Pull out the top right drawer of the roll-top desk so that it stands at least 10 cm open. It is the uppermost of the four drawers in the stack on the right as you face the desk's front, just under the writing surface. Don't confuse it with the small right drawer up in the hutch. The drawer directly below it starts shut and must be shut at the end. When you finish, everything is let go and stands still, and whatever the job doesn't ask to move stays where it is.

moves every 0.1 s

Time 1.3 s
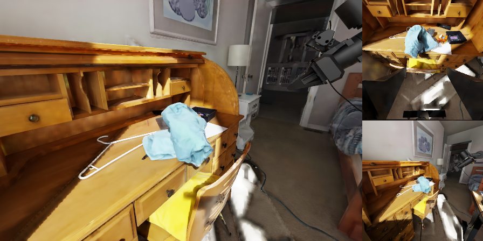C519 R580515372436564543557501582086

R498501502
R494504510
R489507520500501499500
R483511531
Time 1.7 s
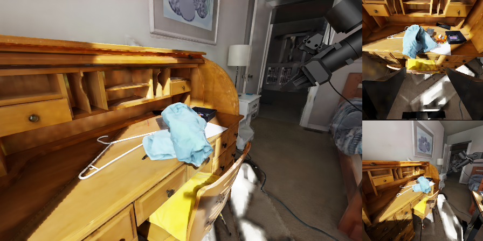C519 R577517378438564544558500581086

R480517540499502499500
R479522550
R479529558500502499500
R483536566500502499500
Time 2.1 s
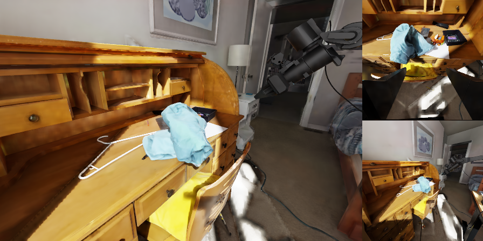C519 R569528399440566545560500580086

R488544571500503499500
R495552574499503499500
R502558574500503500500
R511564572500503500500
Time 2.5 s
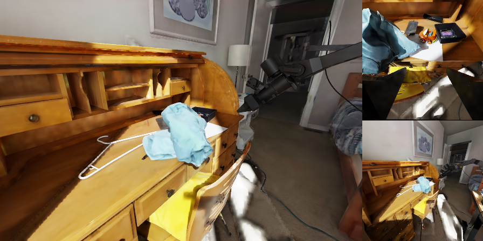C519 R569551428442567547564501577086

R518568568
R524569562500502500500
R529569555500503500500
R532566546500503501500
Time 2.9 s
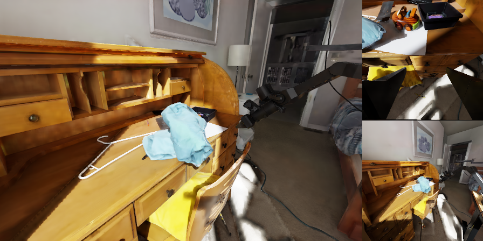C519 R579579451444567549567501575086

R532562536500502500500
R529554527501501500500
R525544520501502501500
R519532513
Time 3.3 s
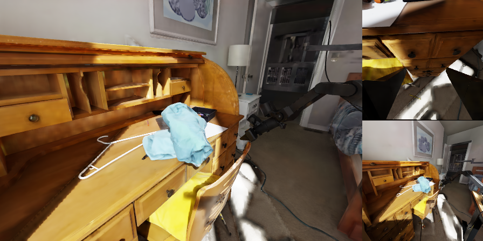C519 R591600461445566551569501573086

R511520507
R504507503
hold
hold
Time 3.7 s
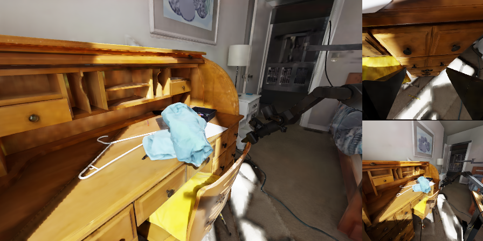C519 R593603462445566551569502572086

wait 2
R494501499501500501490
R489503498502500502490
R485506496503500503500
R487506497503500503506
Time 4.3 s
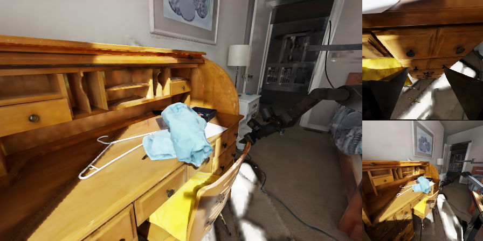C519 R588604461443563553568501573077

R490505498
R490504499501500502489
R488504499502500503489
R486506498503500503500
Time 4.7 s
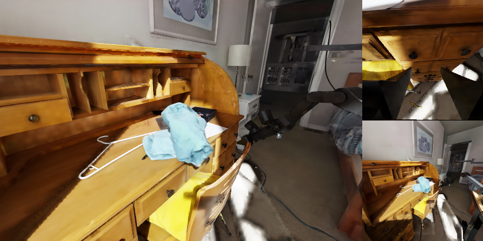C519 R584606461441559555568501573064

R485506498503500503505
R490505499
R491506500501500502489
R489505502502500503489
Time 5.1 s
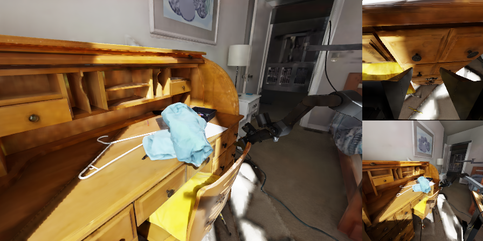C519 R580608461439556556568501573054

R486506501503500503500
R485506500503500503505
R491504501
R493505502501501502500
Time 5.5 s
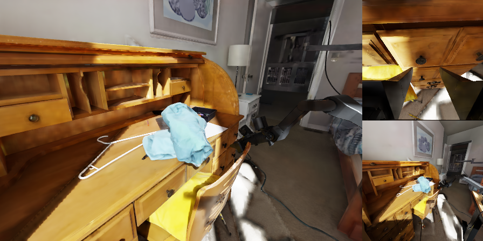C519 R575611461437552558568501573057

R492504504502501502500
R491504504502500502500
R491505503502500502500
R492504503
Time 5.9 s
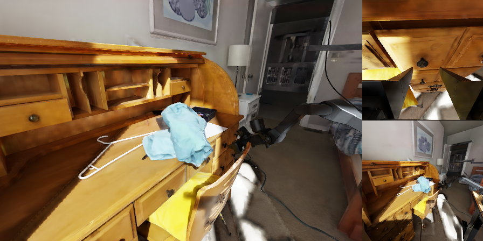C519 R572612462436548560569501573057

R493503503502500502500
R495502502
R495503501
R495503503
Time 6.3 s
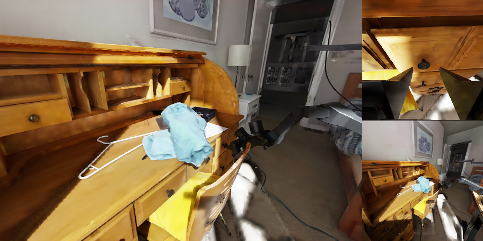C519 R570613463435546561569501573057

R496503504
R496502502
R497502502
R496502502
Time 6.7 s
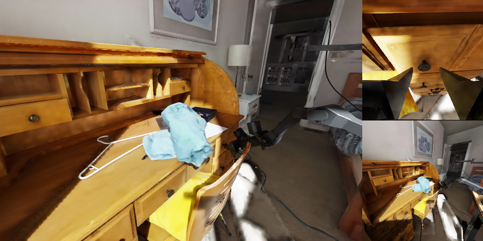C519 R568614464435546561569501573057

R497502503
R497502503
R497503503
R497503502
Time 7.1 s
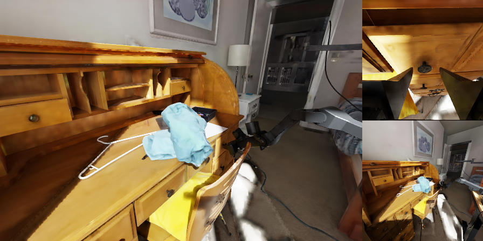C519 R567615465435546561569501573057

R496503502
R496503502
R496502502
R498502501
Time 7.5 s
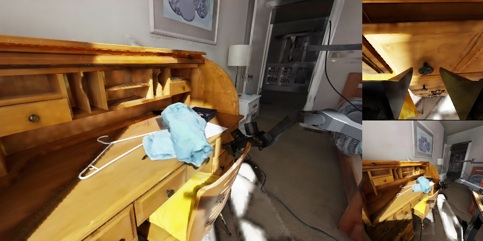C519 R565616466435546560568501573057

R500501501500500500464
R500501500500500500464
R500500500500500500479
R501501501500501500493
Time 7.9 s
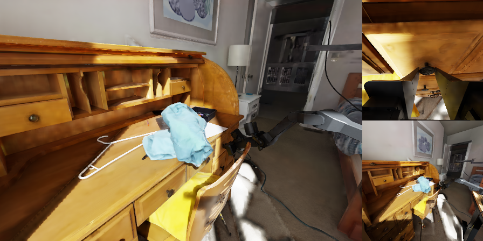C519 R565616465435546560568501573029

R500500501500501500493
R501500500500500500493
hold
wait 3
R505500497
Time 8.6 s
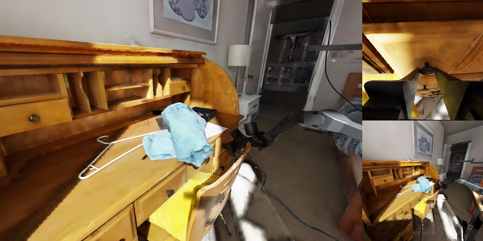C519 R565616465435546560568501573029

R509501492
R512501491
R513500491
R512500490
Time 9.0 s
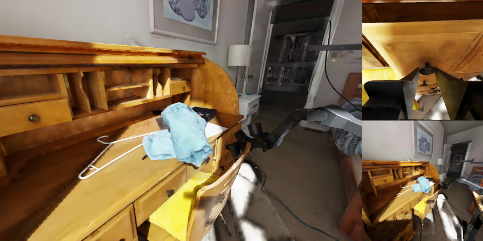C519 R569616462435546560568501573029

R512499491
R511500491
R511499491
R512499491
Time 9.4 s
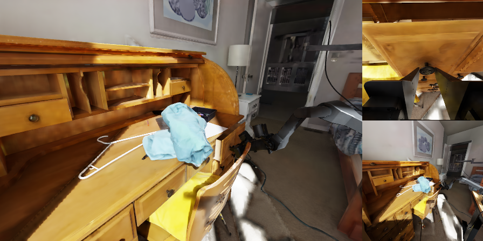C519 R574616458435546560568501573029

R512499491
R512498491
R511499490
R511498491
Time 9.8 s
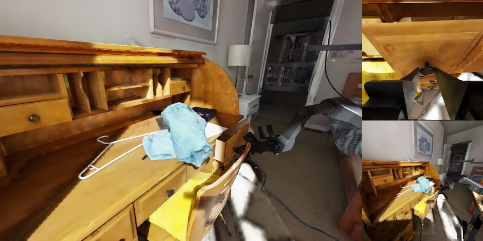C519 R579616454435547560568501573029

R510498493
R507498495
R506497496
R506497495
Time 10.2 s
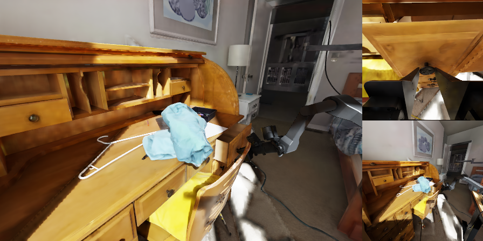C519 R582616452435547560568501573029

R506498494
R506498496
R505498496
R505497497
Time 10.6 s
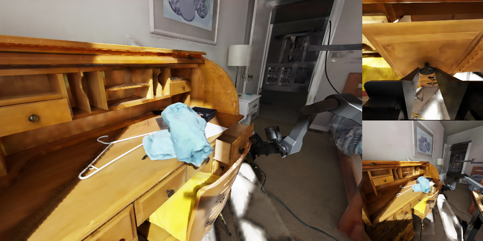C519 R584616450435547560569501573029

R504497496
R504497497
R504497498
R503497498
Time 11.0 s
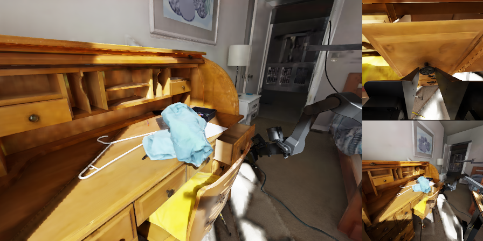C519 R586616448435547560569501573029

R502497498
R503497498
R502496498
R504497498
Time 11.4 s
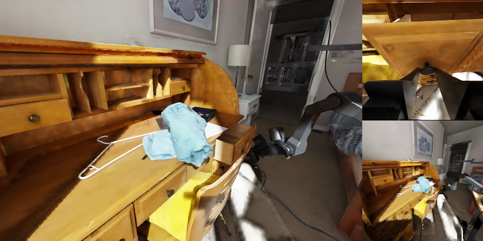C519 R588616447436547560569501573029

R503496498
R502497497
R503496499
R502497498
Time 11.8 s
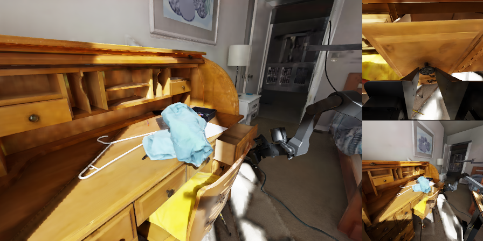C519 R589616446436547560569501573029

R501496499
R500497500
R499496501
R499497501
R499496501
R499497501
R499497501
R499497501
R499498501
R499498501
R499498501
hold
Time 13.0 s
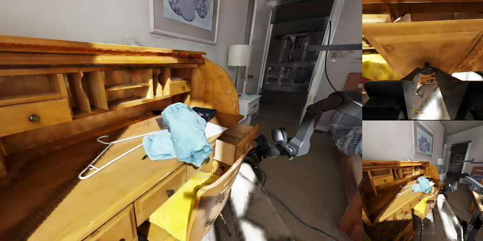C519 R590616445436547560569501573029

R499499500500500500522
R500499500500500500522
R500500500500500500515
R500507497
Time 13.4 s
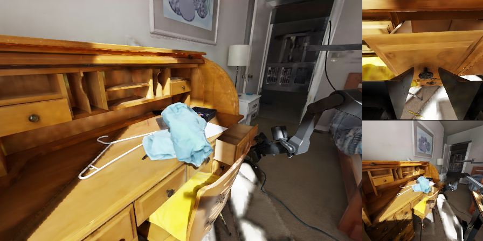C519 R589614447435545561568501573051

R501506497
R501503499
hold
hold
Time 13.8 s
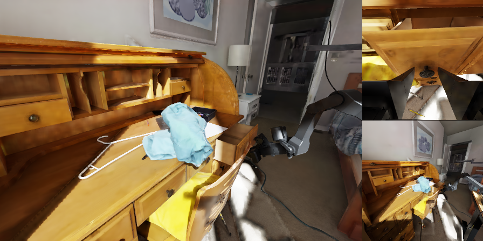C519 R589615446435546560568501573049

R505498497500501500526
R508493494500501500526
R510491494500501500514
R509489493
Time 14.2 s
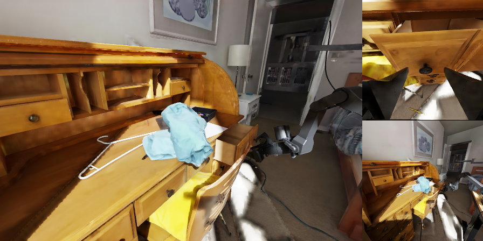C519 R591613444436546561569501572077

R507492494500501500500
R506490496500501500512
R507489497500502500512
R508488497500502500507
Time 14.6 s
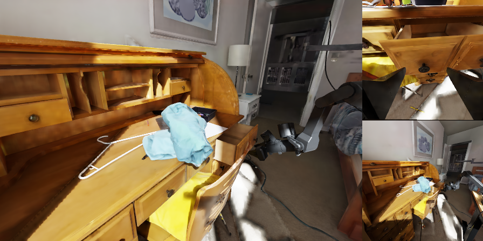C519 R595608443437546562571501571088

R508487497
R507487497
R508487497500501500500
R507489497
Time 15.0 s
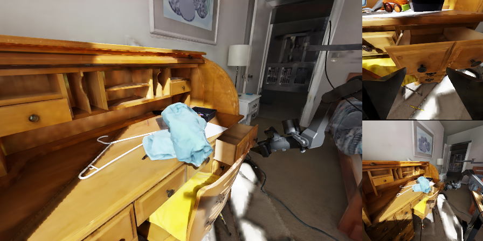C519 R598603442438546563572502570086

R504494499
hold
hold
hold
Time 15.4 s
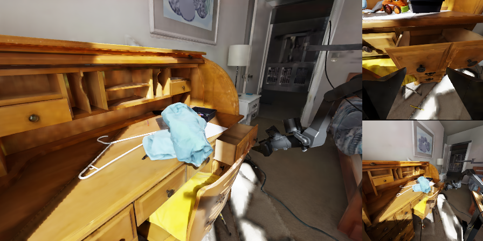C519 R599602441438546564572502569086

hold
hold
hold
hold
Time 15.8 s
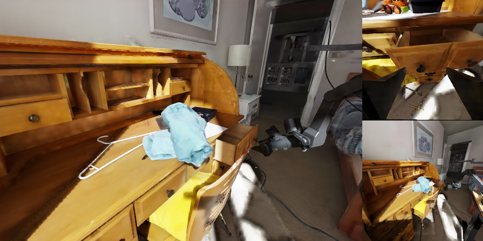C519 R599602442438546564572502569086

hold
hold
hold
hold
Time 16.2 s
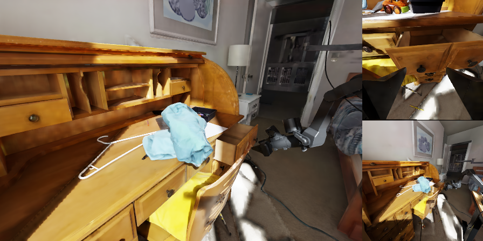C519 R599602442438546564572502569086

hold
hold
hold
